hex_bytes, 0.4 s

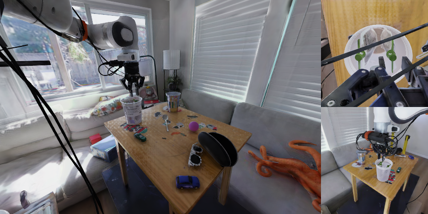R -150 191 658, -1 100 -2, 79 2 62, 32. Camera 357, -1 38 92, 100 3 0

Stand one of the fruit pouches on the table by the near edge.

8088019257F1804803A48
